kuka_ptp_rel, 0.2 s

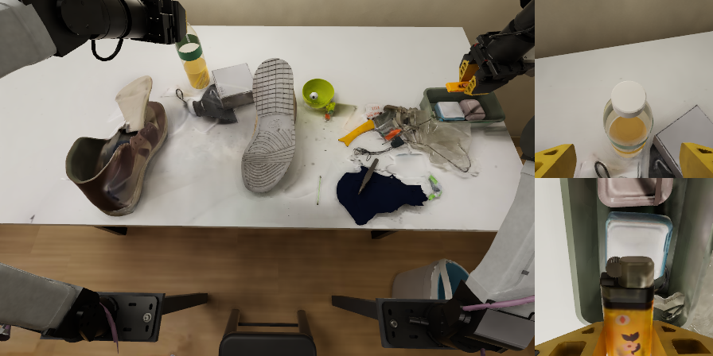R joints -14 142 143 -89 -1 69, 469 -422 108, 5 1 -100, -99 -12 -5, 23. L joints -11 102 85 -19 -1 -1, 509 209 221, 79 -15 -59, -18 -98 1, 58. Camera 57 2 542, 39 1 -92, 2 -100 -1

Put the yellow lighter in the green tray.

R: PTP_REL {A1 -1.01, A2 1.44, A3 1.27, A4 -0.49, A5 -0.21, A6 -1.12}
R: GRIP(18.1)
L: GRIP(58.1)
